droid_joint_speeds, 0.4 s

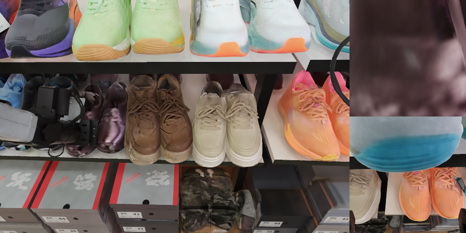R joints -18 51 65 -49 -15 -9, 274 -352 301, 83 1 -56, 0 -100 -1, 98. L joints -5 101 44 10 -2 -3, 417 279 20, 68 -2 -74, -3 -100 1, 79. Camera -75 -16 546, 73 4 -68, 3 -100 -2

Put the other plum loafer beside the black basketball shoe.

[0.00, 0.00, 0.00, 0.00, 0.00, 0.00, 0.00, -0.07, -0.91, -0.44, -0.53, -0.07, -0.06, 0.18]
